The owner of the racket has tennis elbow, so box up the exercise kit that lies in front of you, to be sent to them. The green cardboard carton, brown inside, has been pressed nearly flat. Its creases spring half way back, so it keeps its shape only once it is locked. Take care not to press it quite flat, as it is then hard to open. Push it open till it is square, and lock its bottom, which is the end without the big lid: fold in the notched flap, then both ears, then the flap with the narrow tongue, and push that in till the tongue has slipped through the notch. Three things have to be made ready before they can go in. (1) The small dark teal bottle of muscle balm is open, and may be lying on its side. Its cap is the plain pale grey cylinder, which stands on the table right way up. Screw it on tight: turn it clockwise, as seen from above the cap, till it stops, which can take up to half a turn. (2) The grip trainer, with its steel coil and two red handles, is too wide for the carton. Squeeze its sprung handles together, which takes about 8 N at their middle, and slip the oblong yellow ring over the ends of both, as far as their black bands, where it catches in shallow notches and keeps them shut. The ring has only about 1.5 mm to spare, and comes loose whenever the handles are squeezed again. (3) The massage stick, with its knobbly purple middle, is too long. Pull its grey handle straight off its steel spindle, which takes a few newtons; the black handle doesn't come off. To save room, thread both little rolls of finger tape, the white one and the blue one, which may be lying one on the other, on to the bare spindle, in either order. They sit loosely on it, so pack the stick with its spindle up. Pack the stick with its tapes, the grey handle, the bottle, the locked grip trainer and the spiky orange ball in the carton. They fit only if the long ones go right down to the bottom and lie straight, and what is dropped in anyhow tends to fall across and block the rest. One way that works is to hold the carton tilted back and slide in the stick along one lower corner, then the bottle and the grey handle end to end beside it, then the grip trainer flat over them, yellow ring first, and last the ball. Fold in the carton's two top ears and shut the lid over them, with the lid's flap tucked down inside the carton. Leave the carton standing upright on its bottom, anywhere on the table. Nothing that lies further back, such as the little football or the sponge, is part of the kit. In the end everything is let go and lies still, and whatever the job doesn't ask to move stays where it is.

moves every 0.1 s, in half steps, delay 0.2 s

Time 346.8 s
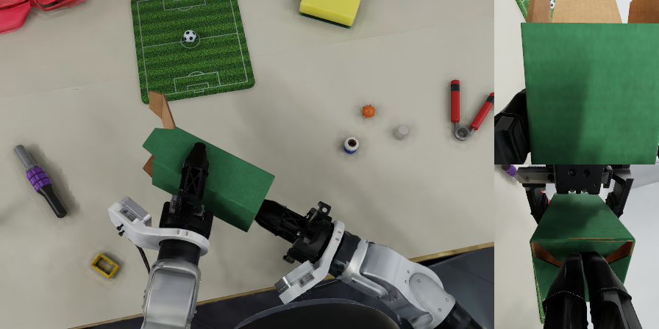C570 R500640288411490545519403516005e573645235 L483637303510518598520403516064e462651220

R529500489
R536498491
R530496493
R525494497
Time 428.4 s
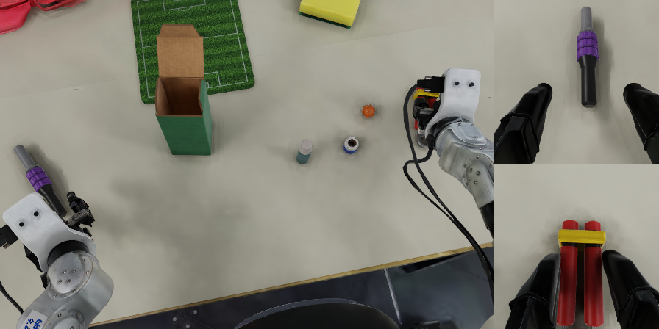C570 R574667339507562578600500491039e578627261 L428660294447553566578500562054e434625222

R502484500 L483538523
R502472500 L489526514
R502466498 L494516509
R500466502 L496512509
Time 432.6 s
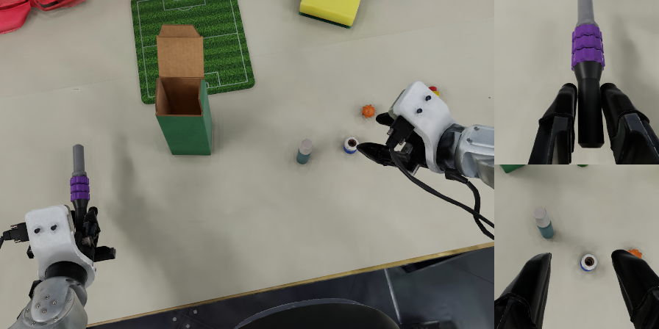C570 R540644313437564543556499583048e587608254 L442660291490554583599498513016e431612215

R451492456496454499500 L553480488506546499490
R451492456496452499500 L553482488504546499490
R454494455494454497500 L553484490504546501490
R453492457496454497500 L550486491504546501490
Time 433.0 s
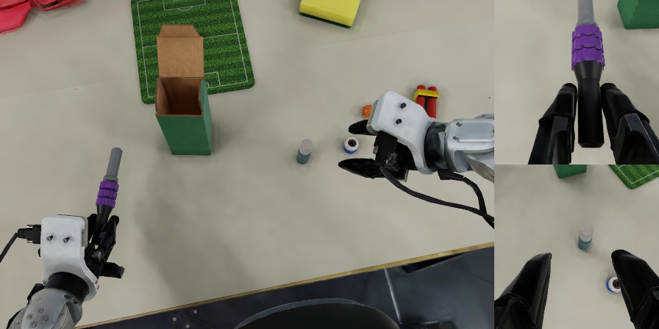C570 R530640306427565521526499597048e585608258 L452657288518552584598497481016e431606215

R454494455495454495500 L547490490502546500490
R454496455495454495500 L544490492502544502490
R447510457494458497500 L542496492500542502490
R438524460494464497500 L540498491500542500490
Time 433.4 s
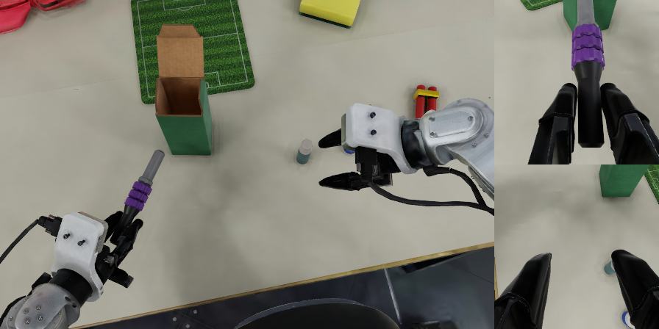C570 R521637298425566498497499600048e581610263 L461654287541549577589498454016e431605216

R456524473496476497500 L524502492498528500490
R482514486499490496500 L523504494496528501490
R499508496 L533500496498534502490
R496504497 L541496500500540500490
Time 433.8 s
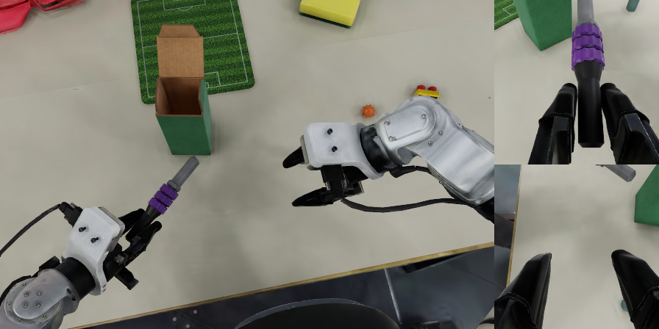C570 R513639294426566485481500598048e577612268 L467653286556548567578498437016e431608217

R498504498 L539502497498542502490
R498504498 L537502499496542501490
R496502497 L537502499496542501490
R498502500 L533504496496538501490
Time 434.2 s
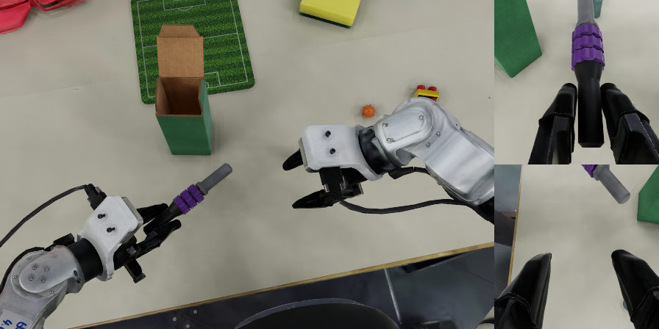C570 R513639293427567485480501598048e577612268 L476650287574546549556499417016e431614222

L529502497498532502490
L521502498498526502490
L513502498498516500490
L510500500498512500490
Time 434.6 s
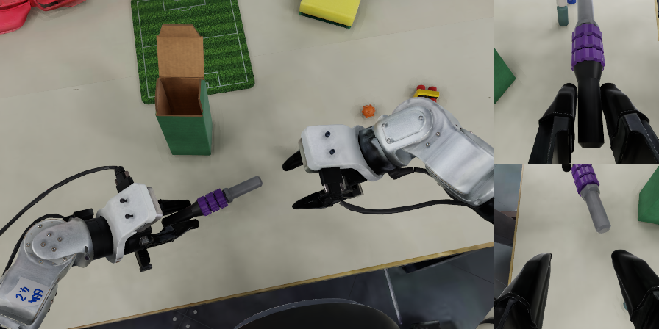C570 R513639293427567485480501598048e577612268 L482650287582547533538500408016e432618228

L512496502498512498490
L516494503498516498490
L514496503498516498490
L514496503500516498490
